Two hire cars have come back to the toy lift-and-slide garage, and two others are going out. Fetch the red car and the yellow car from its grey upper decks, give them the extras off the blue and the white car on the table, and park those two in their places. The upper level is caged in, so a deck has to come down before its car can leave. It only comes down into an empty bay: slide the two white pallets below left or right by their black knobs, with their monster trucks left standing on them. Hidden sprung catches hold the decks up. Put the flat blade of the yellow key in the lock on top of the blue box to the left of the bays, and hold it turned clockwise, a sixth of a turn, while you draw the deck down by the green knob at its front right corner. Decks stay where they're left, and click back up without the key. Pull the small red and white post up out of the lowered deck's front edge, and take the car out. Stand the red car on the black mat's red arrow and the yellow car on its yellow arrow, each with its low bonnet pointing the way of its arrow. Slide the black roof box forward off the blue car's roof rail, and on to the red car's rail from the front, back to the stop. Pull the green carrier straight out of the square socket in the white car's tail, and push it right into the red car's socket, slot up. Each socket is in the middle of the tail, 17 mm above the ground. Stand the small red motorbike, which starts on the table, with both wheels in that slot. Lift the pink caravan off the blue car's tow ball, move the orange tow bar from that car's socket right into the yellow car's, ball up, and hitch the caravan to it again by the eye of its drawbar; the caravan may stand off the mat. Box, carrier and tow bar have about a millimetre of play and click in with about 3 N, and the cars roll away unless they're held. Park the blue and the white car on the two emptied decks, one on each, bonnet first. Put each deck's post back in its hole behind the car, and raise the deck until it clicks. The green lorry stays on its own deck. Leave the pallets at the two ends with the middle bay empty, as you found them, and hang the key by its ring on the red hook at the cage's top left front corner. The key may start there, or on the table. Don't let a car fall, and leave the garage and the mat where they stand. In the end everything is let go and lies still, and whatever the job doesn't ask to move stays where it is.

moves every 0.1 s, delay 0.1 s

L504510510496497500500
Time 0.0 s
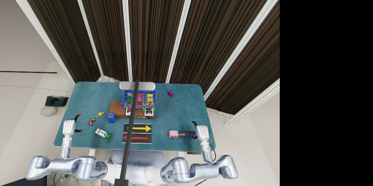C555 R604770355447573542504452588105e613701277 L387755364544569558487441580104e371699283

L508520521491495500500
L512524526489495498500
L507514516494497498500
L507514516494496498500
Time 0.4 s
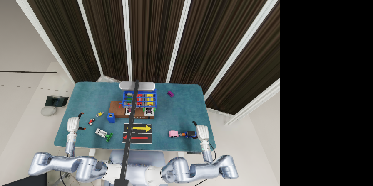C555 R604770355447573542504452588105e613701277 L390763371540575553483450585104e371699288

L507521522491494499500
L513523526490495498500
L508514516494497498500
L508514517494496498460
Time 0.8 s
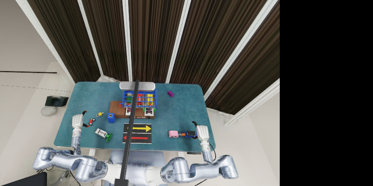C555 R604770355447573542504452588105e613701277 L393770378537581546477460589104e373701295

L508521522491494499460
L514524526490495498473
L509514516494497498489
L508514516494496498500
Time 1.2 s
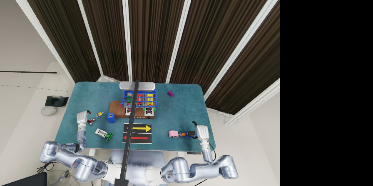C555 R604770355447573542504452588105e613701277 L396778386534586539470471591055e376704304

L507521522491494499500
L513524526490494498500
L509514516494496499500
L509514516493496498500
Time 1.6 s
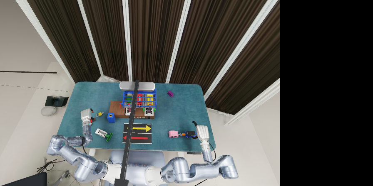C555 R604770355447573542504452588105e613701277 L399786394532590531464481591052e381707313

L507520521491495499500
L512521524491495498500
L511516516494497498500
L508513511496498499500
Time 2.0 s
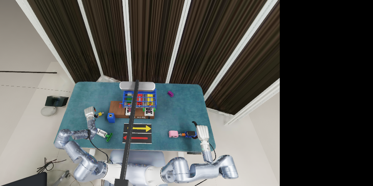C555 R604770355447573542504452588105e613701277 L402793402530593523458492590052e388708322

L505514509496498500500
L506513508497498499500
L505510506498498499500
L504508505498499499500
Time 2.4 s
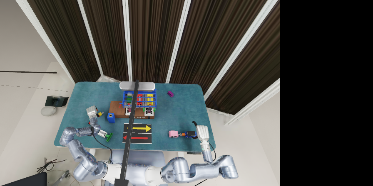C555 R604770355447573542504452588105e613701277 L403799405530594519455496589052e393711326

L504507505
L503507504498499500500
L503507503
L504506504
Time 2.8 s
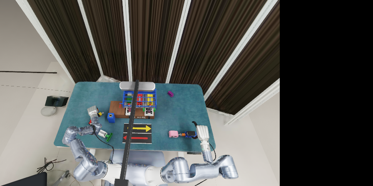C555 R604770355447573542504452588105e613701277 L404802407530594517454499589052e395713327

L503505503499499499500
L502502502
hold
hold
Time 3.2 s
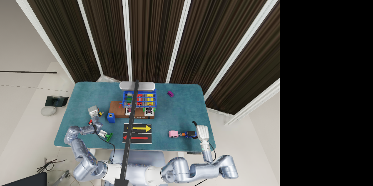C555 R604770355447573542504452588105e613701277 L405803408530594516453500588052e397714328

hold
L501506501
L502512501
L503512500
L502510499499501500500
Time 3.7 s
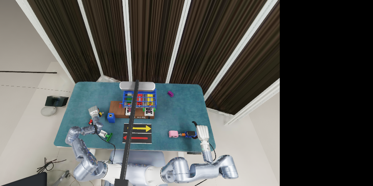C555 R604770355447573542504452588105e613701277 L405806408530594517452500588052e398716328

L501507500
L501506500
L501504500
L501504499
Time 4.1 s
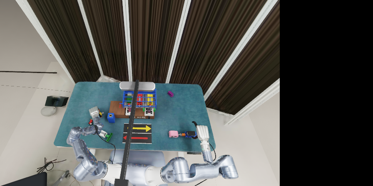C555 R604770355447573542504452588105e613701277 L405808408531594516453501588052e399718328

L500502499500501501466
L500501499500501501466
L500501500500500500491
L500501500500500500492
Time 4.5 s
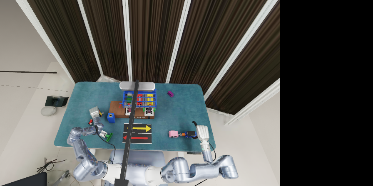C555 R604770355447573542504452588105e613701277 L406809408530594516454500589029e400718328

L500501499500500500492
L500501499500500500492
L500498499
L500495499
L499485500
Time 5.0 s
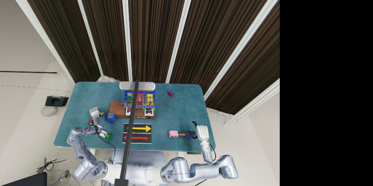C555 R604770355447573542504452588105e613701277 L406808408530594516454500589029e399718328

L499478500
L499484502
L499495501
hold
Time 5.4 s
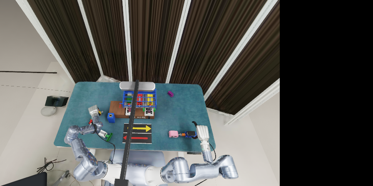C555 R604770355447573542504452588105e613701277 L405803409530594516453500588029e397713328

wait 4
L505491495503506505490
L509482490506511511490
L508479489508513514490
L506478489508512513490
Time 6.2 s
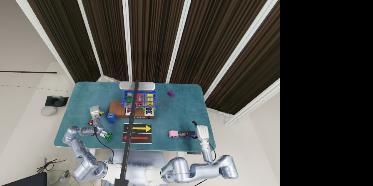C555 R604770355447573542504452588105e613701277 L409798406523596518464491593029e396712328

L507479489508513513490
L507478489508513514490
L509479489508513514490
L510479490508513513490
